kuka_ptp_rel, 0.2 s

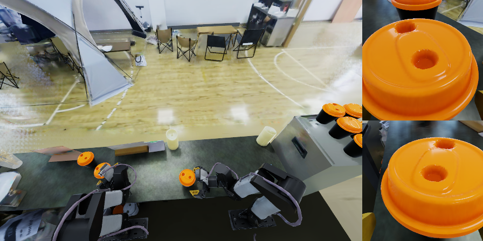R joints 39 92 11 54 -37 -17, 178 -37 51, 17 92 -36, 98 -19 -1, 94. L joints 1 81 8 37 -47 -28, 259 436 50, 55 74 -39, 80 -59 1, 94. Camera -61 28 850, 65 -3 -76, -7 -100 -2

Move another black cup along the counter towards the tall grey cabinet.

R: PTP_REL {A1 0.89, A2 2.40, A3 0.68, A4 2.05, A5 0.71, A6 0.45}
R: GRIP(93.8)
L: PTP_REL {A1 1.44, A2 1.64, A3 -0.17, A4 2.75, A5 1.62, A6 1.04}
